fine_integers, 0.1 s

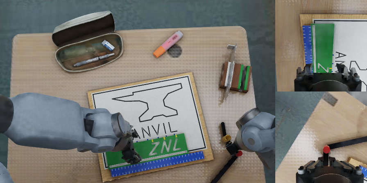R 305 -251 22, 4 4 -100, -54 84 1, 14. L 306 41 76, 0 -31 -95, 99 15 -5, 65. Camera 110 50 1324, 28 -1 -96, -4 -100 0
30522,-25148,2193,-8740,29619,336,1397,30576,4067,7589,18949,22150,-3517,6472

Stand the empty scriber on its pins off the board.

30558,-25151,2187,-8777,29594,325,2758,30577,4090,7581,18956,22139,-3520,6533
